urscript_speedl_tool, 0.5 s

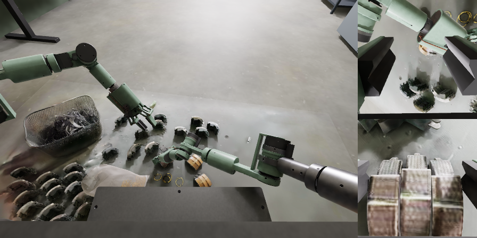R -99 895 471, -35 83 44, 79 0 62, 74. L -128 571 437, 59 75 -30, -78 63 6, 44. Base. Camera 928, 0 77 64, 100 0 0

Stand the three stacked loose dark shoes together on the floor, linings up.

speedl(in_tool([0.014, -0.008, -0.029, 0.01, 0.01, 0.00]), a=5) # right
rq_move(0) # right
speedl(in_tool([0.000, 0.000, 0.000, 0.00, 0.00, 0.00]), a=5) # left
rq_move(99) # left
set_base([0.000, 0.000, 0.000])
